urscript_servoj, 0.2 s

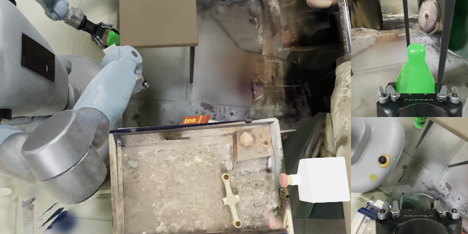R joints -106 -80 74 120 69 -32 -30, 304 -24 593, 1 0 -100, 87 50 1, 51. L joints 79 -36 30 -71 -41 -46 -13, 188 320 220, 77 -33 -55, -40 -92 0, 74. Camera 421 -296 1656, 1 18 -98, 100 -5 0
servoj([-1.8510, -1.3937, 1.2989, 2.0936, 1.2082, -0.5566, -0.5278]) # right
rq_move(129) # right
servoj([1.3797, -0.6219, 0.5252, -1.2394, -0.7084, -0.7975, -0.2234]) # left
rq_move(74) # left

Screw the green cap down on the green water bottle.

rq_move(127) # right
servoj([1.3602, -0.7052, 0.4499, -1.1345, -0.7403, -0.7791, -0.1558]) # left
rq_move(174) # left
